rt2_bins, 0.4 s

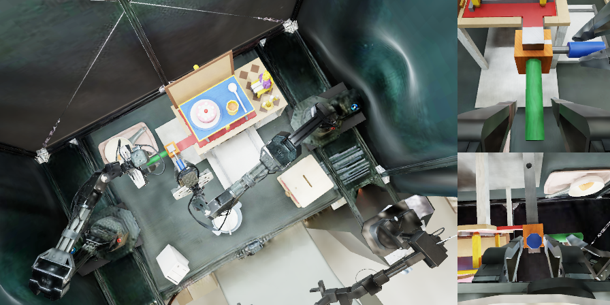R 84 93 198, 92 6 -39, -4 100 6, 29. L 149 170 200, 1 -70 -71, -100 -1 -1, 35. Camera -109 9 1459, 12 -7 -99, -48 -88 0

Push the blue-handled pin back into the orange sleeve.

0 99 126 130 127 125 135 238 128 128 128 128 128 127 106
